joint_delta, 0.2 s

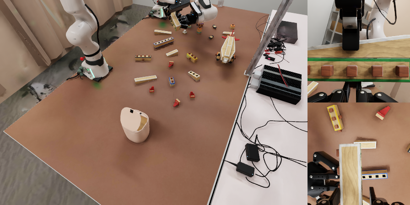R joints 15 -2 23 -116 25 117 65, 392 -109 330, -15 32 -94, -63 -76 -16, 49. L joints 8 65 -63 -94 -43 122 102, 386 -82 271, -59 -81 1, -76 56 32, 14. Camera 861 -1146 848, -33 52 -78, 87 50 -3

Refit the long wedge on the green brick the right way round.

R501509501509498498500501 L500500500500500500500486
